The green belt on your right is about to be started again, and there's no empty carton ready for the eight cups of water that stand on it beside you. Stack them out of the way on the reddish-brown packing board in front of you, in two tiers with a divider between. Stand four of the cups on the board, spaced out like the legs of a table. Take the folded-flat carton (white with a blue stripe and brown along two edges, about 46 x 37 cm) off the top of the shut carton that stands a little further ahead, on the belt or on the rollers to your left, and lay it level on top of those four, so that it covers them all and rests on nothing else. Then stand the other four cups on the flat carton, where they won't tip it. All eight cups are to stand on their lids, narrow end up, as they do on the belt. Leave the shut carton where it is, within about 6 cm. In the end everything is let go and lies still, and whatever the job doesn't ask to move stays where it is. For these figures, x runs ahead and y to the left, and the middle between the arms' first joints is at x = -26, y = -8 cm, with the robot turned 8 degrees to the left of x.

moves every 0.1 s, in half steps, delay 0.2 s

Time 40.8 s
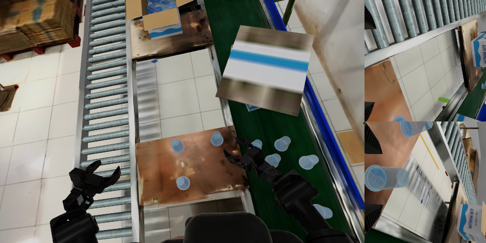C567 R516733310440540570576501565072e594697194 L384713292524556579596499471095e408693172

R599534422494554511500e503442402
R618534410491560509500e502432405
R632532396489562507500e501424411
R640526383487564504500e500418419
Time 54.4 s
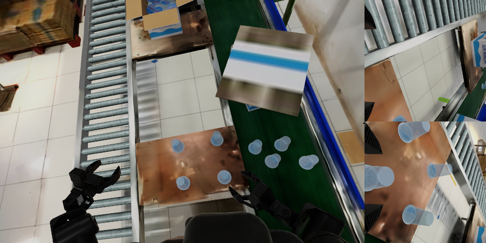C567 R517726272436553555567504574071e616671182 L384713292524556579596499471095e408693172

R615470622501512520500e512498520
R636438635509516523500e512496520
R648404636517516526500e512496520
R652380622521516527500e510494517
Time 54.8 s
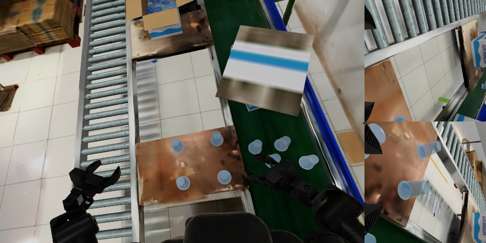C567 R536723292431544557569516571071e618671185 L384713292524556579596499471095e408693172

R641374597523516523500e508494513
R614390567522512517500e507494509
R572430538515508510500e503496504
R528472516508504503500e502498502
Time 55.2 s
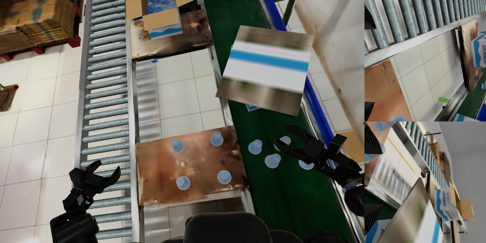C567 R564699314431521569572521566071e620670188 L384713292524556579596499471095e408693172

R504492502
hold
hold
hold
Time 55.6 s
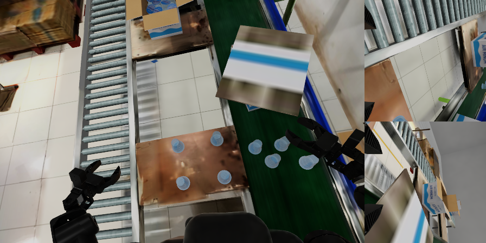C567 R570693317432516572573520565071e620670189 L384713292524556579596499471095e408693172

R506502503498500502500e500500502
R526516515491508509500e499508508
R554534533482518518500e494518515
R575552546474524529500e491528523
R588562552469528536500e488534533
R588570552466530544500e487538539
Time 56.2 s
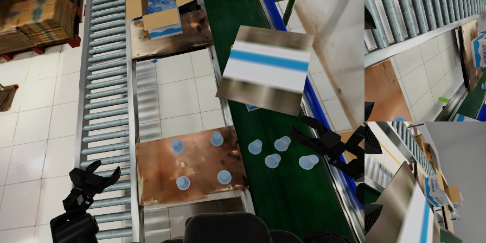C567 R577697322436516575576533556071e620672191 L384713292524556579596499471095e408693172

R580570549465528552500e484540546
R567568547464526558500e483538552
R553556545468522560500e482536558
R535544541474516561500e482532560
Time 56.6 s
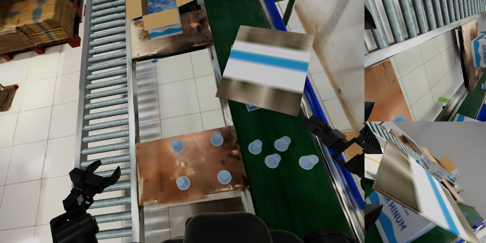C567 R594711332447516583565571528071e617680200 L384713292524556579596499471095e408693172

R521528541478512560500e482526560
R509514538483510556500e482522558
R504500535487506551500e483516552
R500496528491502541500e486512545
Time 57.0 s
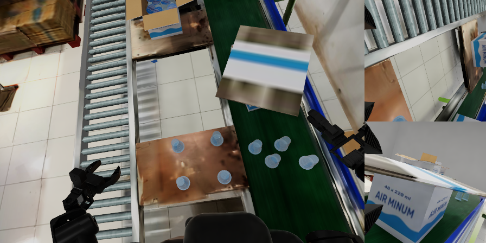C567 R600718340450509586528596507071e614685211 L384713292524556579596499471095e408693172

R501490522494502529500e489506535
R500494514498502518500e494504517
R499500506499500506500e497502508
hold
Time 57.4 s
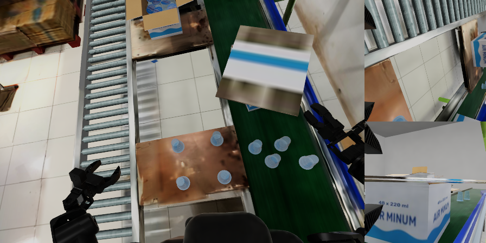C567 R601717345451500587502600501071e611688219 L384713292524556579596499471095e408693172

hold
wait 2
R491502519e490508515
R467502564500502500500e471516553
R443496599e457516583
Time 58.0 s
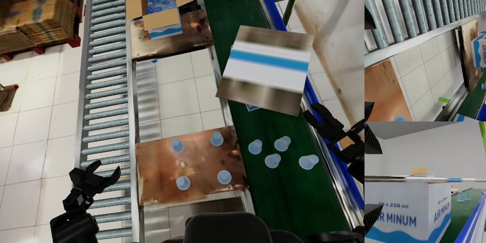C567 R601717347451500587500600501071e610688222 L384713292524556579596499471095e408693172

R445488586e464508576
R475488541e483500538
R497498510
R502504500
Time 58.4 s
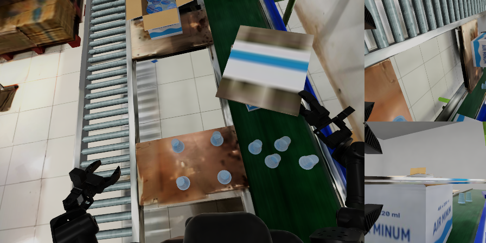C567 R591716362451499587500600501071e604691233 L384713292524556579596499471095e408693172

hold
hold
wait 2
R500502500500498500460
R500502500500498500460
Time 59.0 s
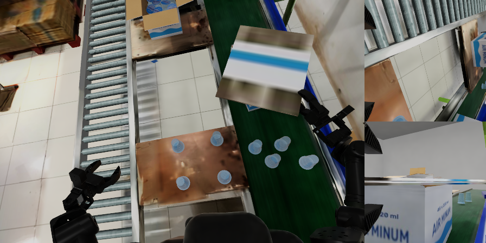C567 R591716362451499587500600501071e604691234 L384713292524556579596499471095e408693172

R500500500500500500460
R500498500500500500460
R500498500500500500467
R500500500500500500480
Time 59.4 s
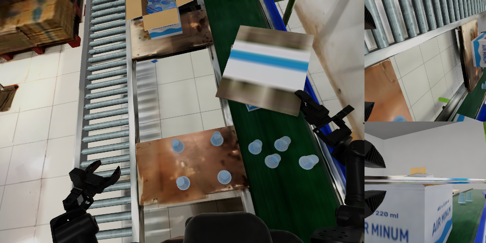C567 R592716362451500587500600501027e604690235 L384713292524556579596499471095e408693172

R500498500500500500493
R500498500500500500494
R500496500502500502494
R500496500
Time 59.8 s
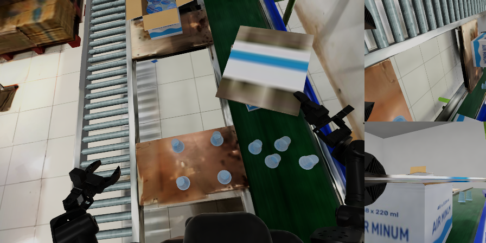C567 R592717362451500587501600500007e604690235 L384713292524556579596499471095e408693172

R500494500
R498486500
R498480500
R498462500
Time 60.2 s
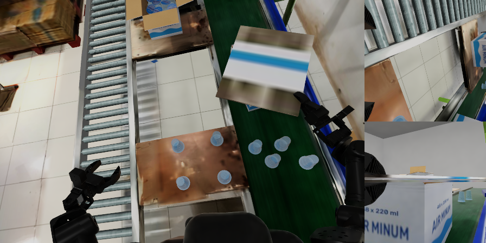C567 R592717362451500587500600500007e604690235 L384713292524556579596499471095e408693172

R500446502
R500436502
R500436500
R502452500
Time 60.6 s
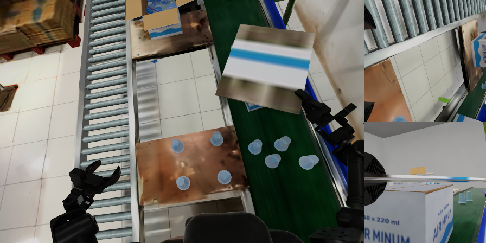C567 R591711362451501587500600499007e605691233 L384713292524556579596499471095e408693172

R502466500
R502480500
R502486500
R502490500
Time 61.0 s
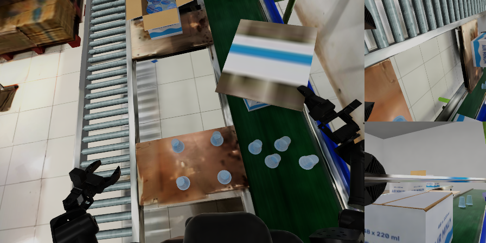C567 R591704362451501587500600499007e605691231 L384713292524556579596499471095e408693172

R502490500
R502490500
R502490500
R502490500
R500490500
R500494500
hold
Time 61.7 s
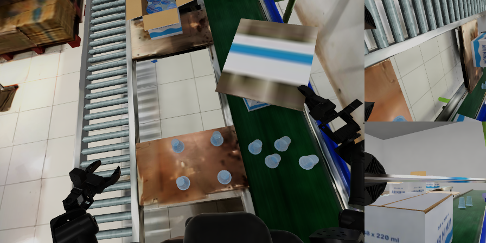C567 R591704362451500587500600500007e605690231 L384713292524556579596499471095e408693172

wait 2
R491502493500498500494e499502494
R467510472500494498494e495510475
R435522443500486498494e490520452
R405532411498480500494e485526429
